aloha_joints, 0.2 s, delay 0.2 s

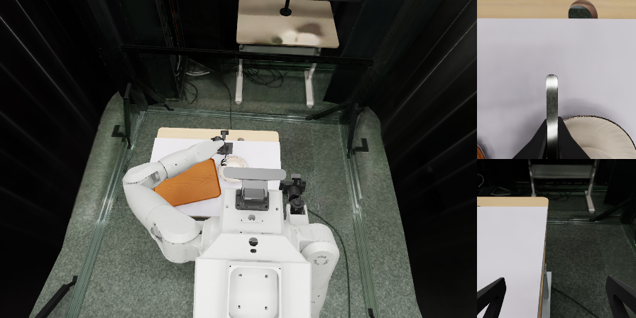R joints 31 -4 -2 126 -5 -27 -1, 442 -240 129, 92 1 -38, 1 -100 0, 89. L joints 54 44 -79 -92 118 30 -46, 627 118 77, 37 -22 -90, -8 -98 20, 8. Camera -179 46 1432, 49 0 -87, 5 -100 2
[0.943, 0.762, -1.383, -1.610, 2.052, 0.529, -0.797, 0.09, 0.547, -0.077, -0.036, 2.198, -0.084, -0.476, -0.009, 0.99]

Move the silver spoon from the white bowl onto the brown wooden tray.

[0.907, 0.916, -1.430, -1.757, 1.941, 0.403, -0.705, 0.00, 0.547, -0.077, -0.036, 2.198, -0.084, -0.476, -0.009, 0.99]
